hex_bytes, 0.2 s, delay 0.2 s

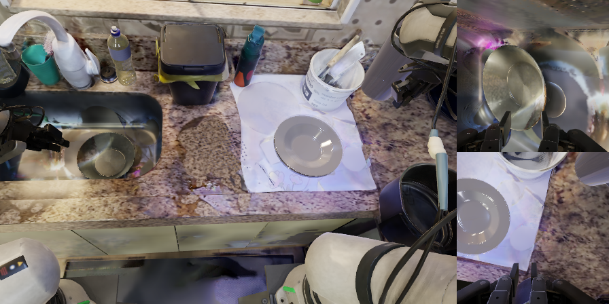R 501 559 465, 10 99 3, 94 -10 31, 19. L -435 885 460, 56 82 10, -82 57 -13, 41. Camera 844, 10 88 47, 99 -11 0

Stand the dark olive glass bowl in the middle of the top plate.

800800800800800800CA47F883783F8008008008D9
